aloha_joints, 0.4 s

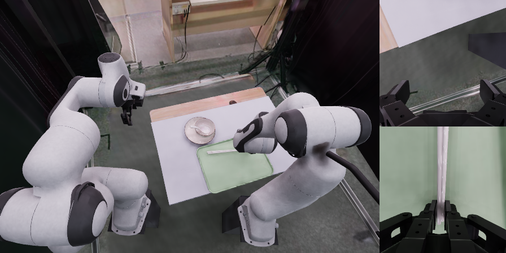R joints 23 4 -16 -168 8 171 -146, 326 -280 47, -1 0 -100, 98 18 -1, 9. L joints 0 -41 1 -154 -1 111 45, 319 312 318, -4 -2 -100, -100 -2 4, 85. Camera -183 33 1122, 50 2 -86, 7 -100 2
[0.007, -0.714, 0.009, -2.695, -0.014, 1.943, 0.789, 1.00, 0.403, 0.076, -0.274, -2.926, 0.142, 2.992, -2.541, 0.11]

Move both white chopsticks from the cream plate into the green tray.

[0.007, -0.714, 0.009, -2.695, -0.014, 1.943, 0.789, 1.00, 0.401, 0.078, -0.272, -2.924, 0.146, 2.993, -2.543, 0.58]
